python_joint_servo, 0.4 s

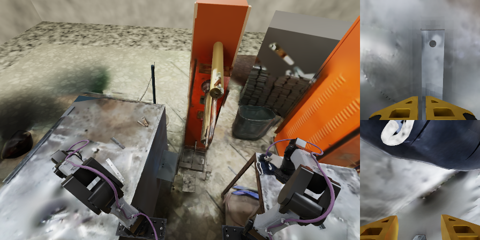R joints -31 98 66 -50 16 -71, 260 -437 66, -2 -31 -95, 64 -74 22, 33. L joints 62 99 63 -41 4 11, 171 533 47, 16 17 -97, 78 -63 2, 2. Camera -94 67 852, 65 4 -76, 9 -100 2
right.servo_j([-0.541, 1.707, 1.153, -0.874, 0.276, -1.239])
right.gripper.move(0.033)
left.servo_j([1.083, 1.728, 1.105, -0.719, 0.067, 0.191])
left.gripper.move(0.002)

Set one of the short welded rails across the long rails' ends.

right.servo_j([-0.697, 1.880, 1.353, -1.119, 0.347, -1.169])
right.gripper.move(0.032)
left.gripper.move(0.000)
